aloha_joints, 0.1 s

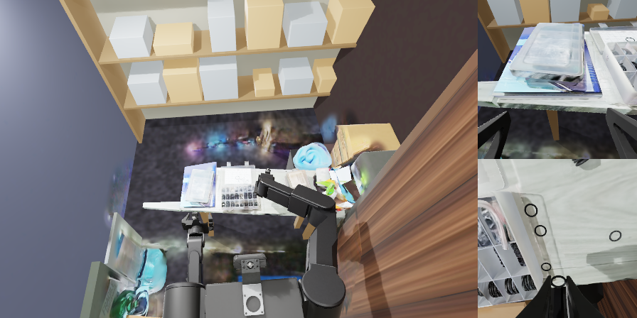R joints -65 17 83 -71 -90 -68 66, 514 -117 63, 0 1 -100, -28 -96 0, 15. L joints -5 -5 0 104 4 0 -32, 440 216 60, 92 -2 -39, -3 -100 -1, 99. Camera -86 23 1335, 55 -2 -83, -8 -100 -3
[-0.090, -0.079, 0.002, 1.816, 0.067, -0.003, -0.555, 0.99, -1.139, 0.303, 1.454, -1.247, -1.575, -1.190, 1.159, 0.15]

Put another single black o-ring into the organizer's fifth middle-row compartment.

[-0.090, -0.079, 0.002, 1.816, 0.067, -0.003, -0.555, 0.99, -1.170, 0.153, 1.493, -1.129, -1.567, -1.158, 1.173, 0.10]
